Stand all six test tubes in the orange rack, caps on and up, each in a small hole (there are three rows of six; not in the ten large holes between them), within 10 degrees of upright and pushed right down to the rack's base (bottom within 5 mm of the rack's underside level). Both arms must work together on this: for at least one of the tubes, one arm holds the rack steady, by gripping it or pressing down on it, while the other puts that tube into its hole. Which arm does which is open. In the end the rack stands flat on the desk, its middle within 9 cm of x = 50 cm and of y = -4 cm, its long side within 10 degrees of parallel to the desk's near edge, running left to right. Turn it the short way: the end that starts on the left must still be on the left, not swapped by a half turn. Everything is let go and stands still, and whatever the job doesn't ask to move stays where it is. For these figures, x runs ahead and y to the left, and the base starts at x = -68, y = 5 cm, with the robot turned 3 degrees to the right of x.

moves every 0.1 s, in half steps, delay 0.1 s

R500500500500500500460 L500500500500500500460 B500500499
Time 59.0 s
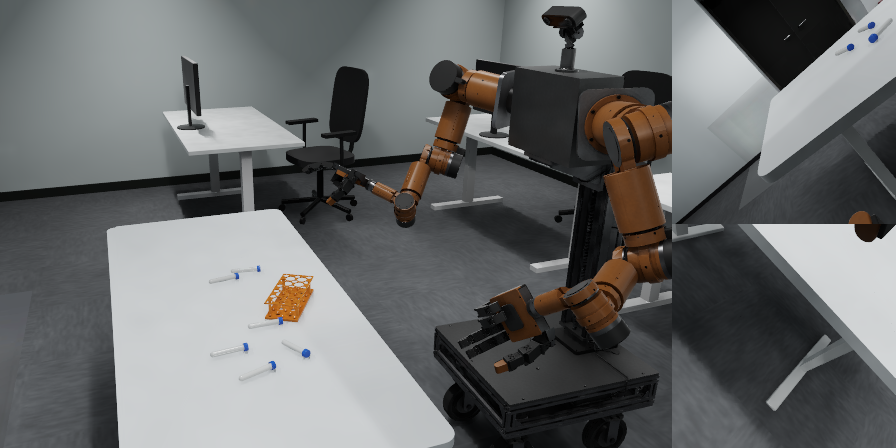C520 R487680827438570466545497411150e591651860 L592711590428541444441506580151e684656608 E500537

R500500500500500500460 L500500500500500500460
R500500500500500500460 L500500500500500500460
R500500500500500500460 L500502500500500500460
R500500500500500500470 L500502500500500500470
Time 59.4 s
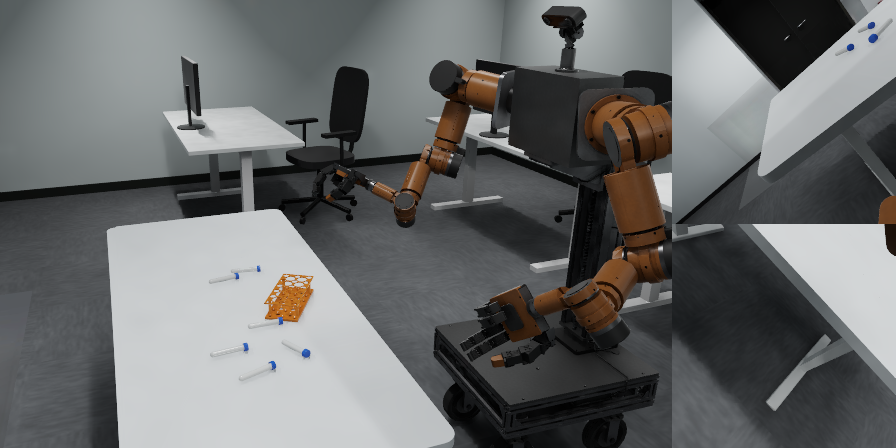C520 R487680827438570466545497411070e591651860 L592711590428541444441506580071e684656608 E500537

R500500500500500500472 L500500500500500500471
hold
hold
hold
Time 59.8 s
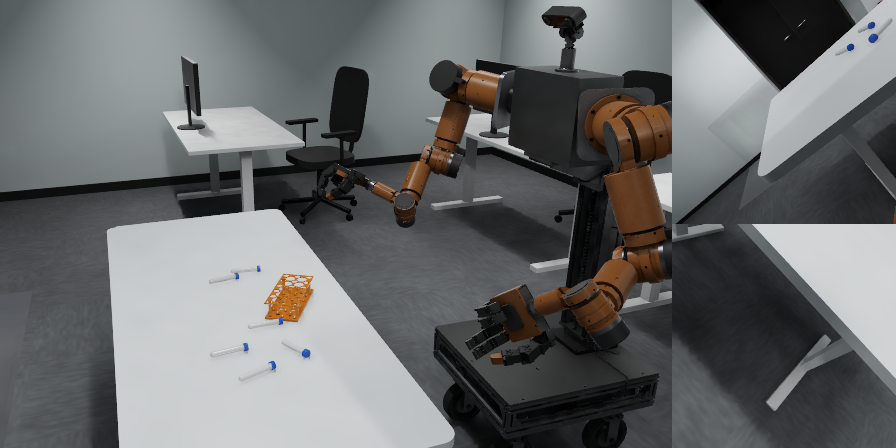C520 R487680827438570466545497411042e591651860 L592711590428541444441506581042e684656607 E500537

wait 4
L498498506500504500500e499500496
L493494521499512502500e500498487
L491488541499524504500e500494475
L495484561499536504500e498490461
L502486577497546503500e497484451
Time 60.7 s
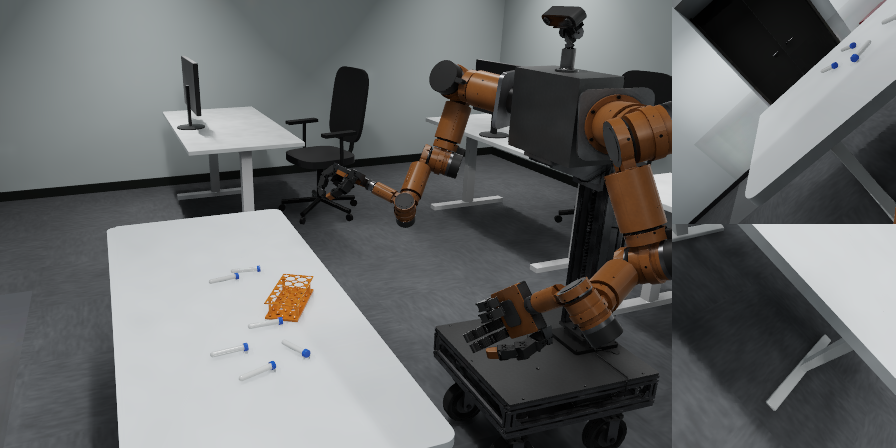C520 R487680826438570466545497411042e591651860 L590709599418539458456505590042e684654602 E500537

L519488584497554501500e496480442
L543494588501558498500e496474436
L568500583502560494500e497468432
L592504572501562490500e496462429
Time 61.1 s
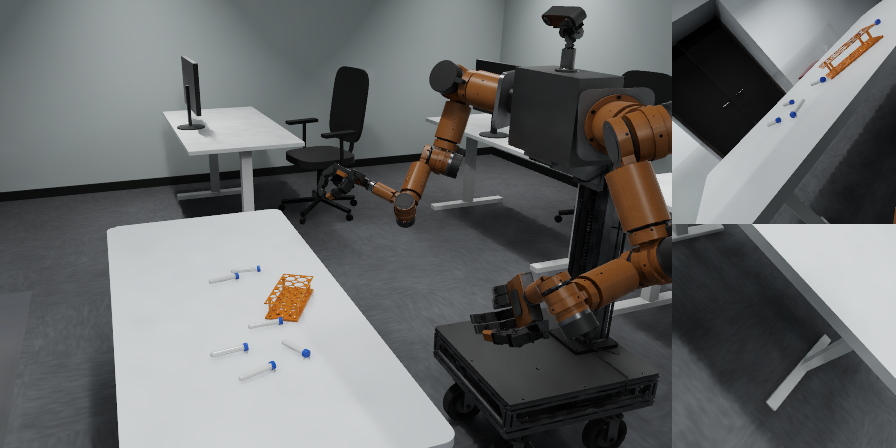C520 R487680827438570466545497411042e591651860 L599707618408539496498505600042e683649589 E500537

L613508554502560486500e494456427
L628508533502554480500e496450429
L637504513501550477500e494448433
L638498496504544476500e494446439
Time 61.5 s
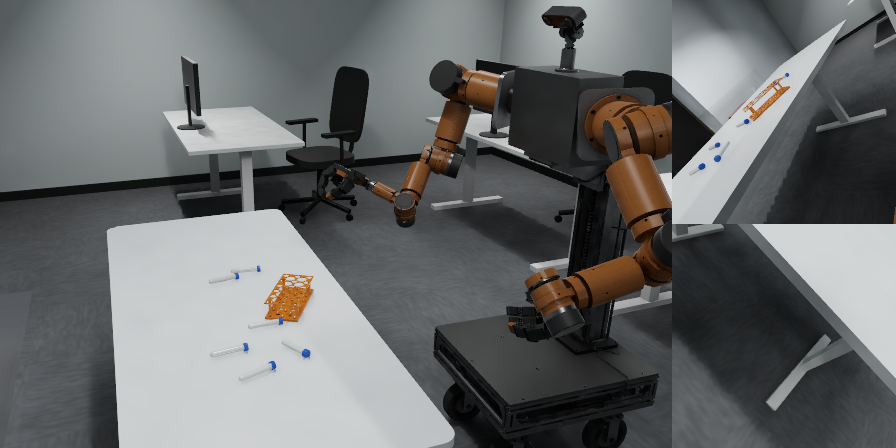C520 R487680827438570466545497411042e591651860 L626708627421550535540500592042e682639574 E500537

L630494483504536474500e494446446
L616488474502530475500e493450456
L595486472500522479500e495458465
L568488478501516485500e495468475
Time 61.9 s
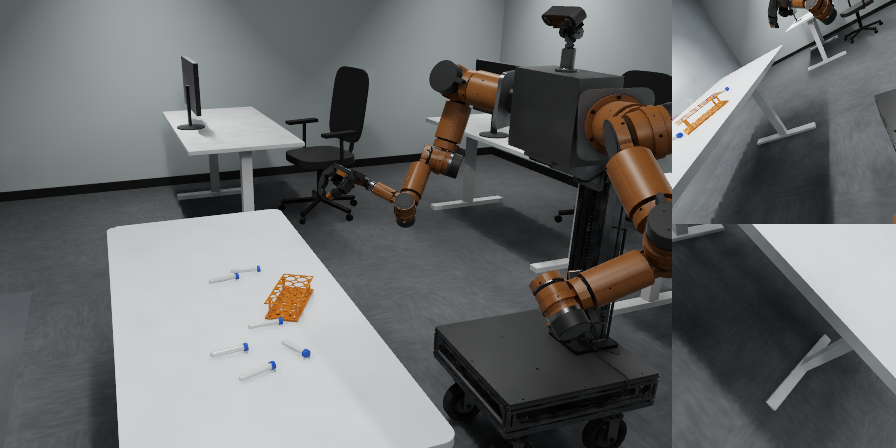C520 R487680827438570466545497411042e591651860 L650706623441561552559489580042e681629565 E500537

L538492485501508492500e496482486
L515498494e499494496
L504500499
hold
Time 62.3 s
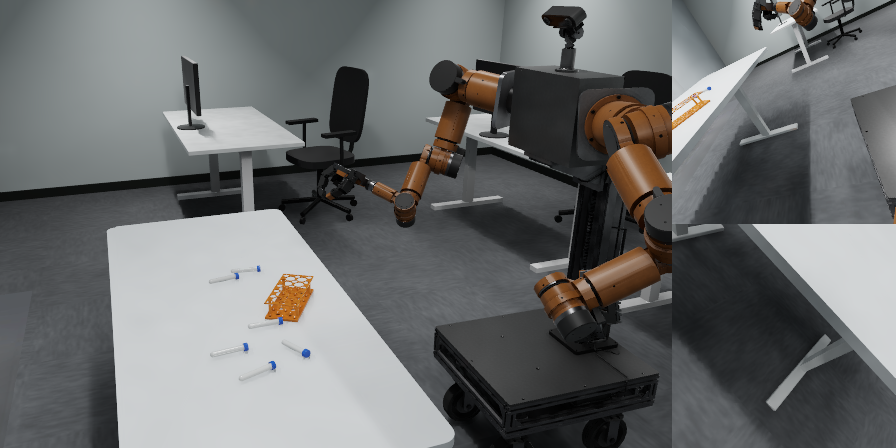C520 R487680826438570466545497411042e591651860 L655705621445563554561486578042e681626562 E500537

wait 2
R500502494500498500500e500500500
R504506476501492498500e503502499
R507510452502484494500e506502500
R513512428502478492500e509502499
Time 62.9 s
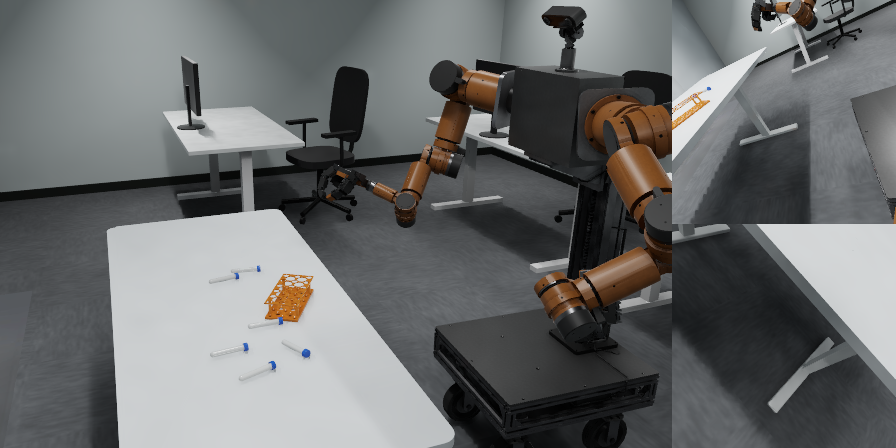C520 R488681821442572462551497414042e592652860 L655705621445563554561486578042e681626562 E500537

R521514408502472492500e511504497
R535518387505464491500e515504499
R548518371508458490500e519504500
R563516358508454490500e520504498
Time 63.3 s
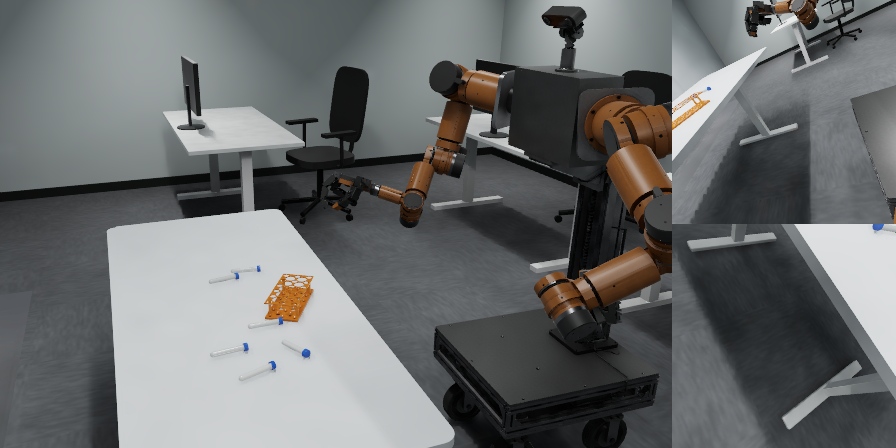C520 R495685796459577452572496431042e595652859 L655704621445563554561486578042e681626562 E500537

R582516350511450491500e522504497
R602514346515446492500e524504497
R621510348516444495500e526504498
R638508353518442497500e527504496
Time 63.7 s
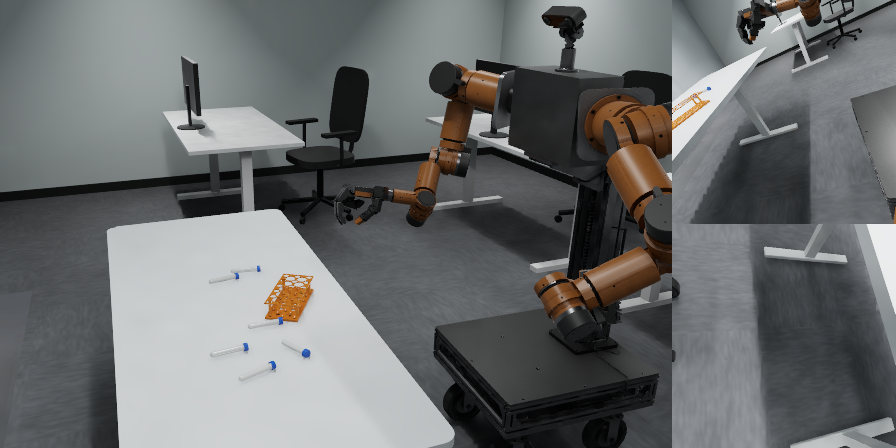C520 R517688763484585449594497465042e600653859 L655704621445563554561486578042e681626562 E500537

R654506363519442500500e527504496
R669504376522442505500e528502497
R676502391522440509500e528502497
R678502411523442512500e530502499
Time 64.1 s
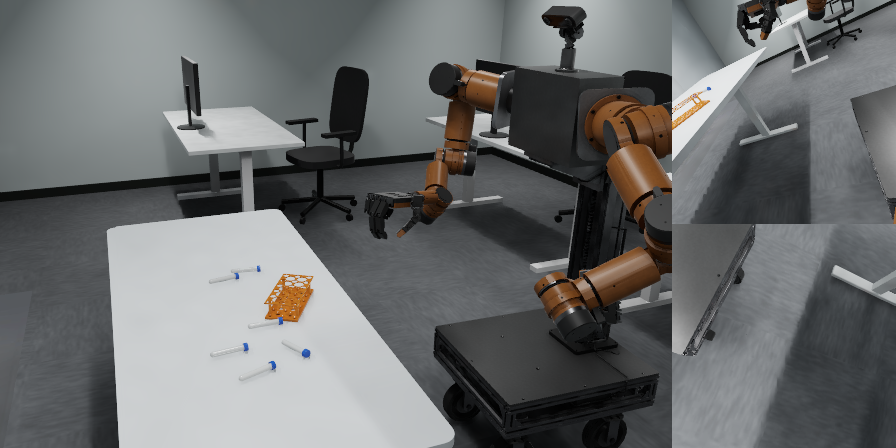C520 R553689735502592462599502510042e605653858 L655704621445563554561486578042e681626562 E500537

R676502431524444516500e530502499
R673502447524446518500e528500499
R661504464522450522500e528500499
R648506479520452523500e528500499
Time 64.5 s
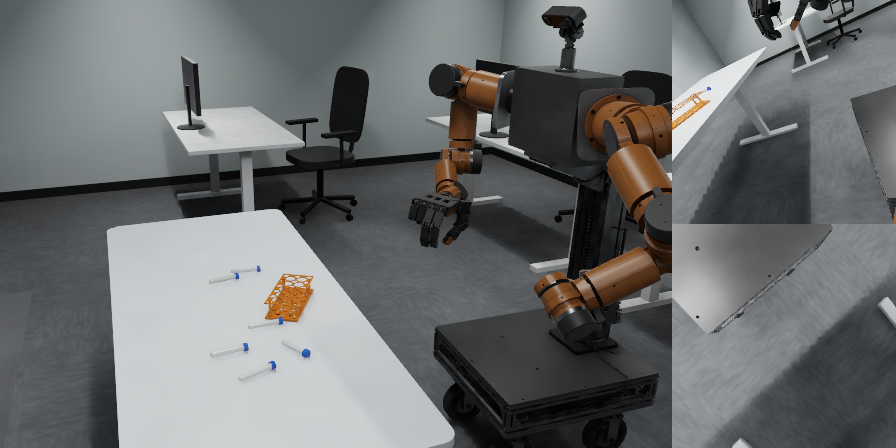C520 R590690723499598480586511551042e611654858 L655704621445563554561486578042e681626562 E500537

R633508491522456524500e526500498
R616506500519462525500e524498497
R601506506517466525500e524498497
R583508510515470524500e521498499
